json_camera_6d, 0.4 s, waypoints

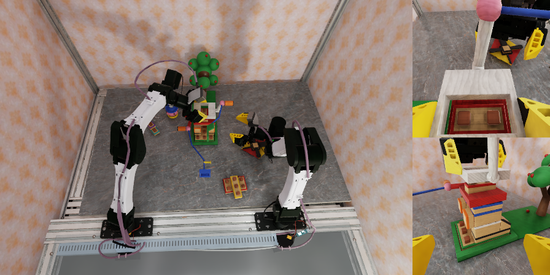R 130 -48 1002, -93 -28 22, 36 -79 49, 92. L -10 -123 983, 86 25 45, 2 86 -52, 78. Camera 956, 0 -52 -85
{"right": {"position": [0.130, -0.048, 1.002], "rotation": [-0.035, -0.539, -0.842, 0.356, -0.794, 0.493], "gripper": 0.092}, "left": {"position": [-0.010, -0.123, 0.983], "rotation": [0.511, -0.453, -0.730, 0.018, 0.856, -0.517], "gripper": 0.078}}

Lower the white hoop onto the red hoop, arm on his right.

{"right": {"position": [0.129, -0.048, 1.001], "rotation": [-0.036, -0.538, -0.843, 0.355, -0.795, 0.492], "gripper": 0.092}, "left": {"position": [-0.010, -0.117, 0.989], "rotation": [0.509, -0.452, -0.733, 0.016, 0.856, -0.516], "gripper": 0.037}}
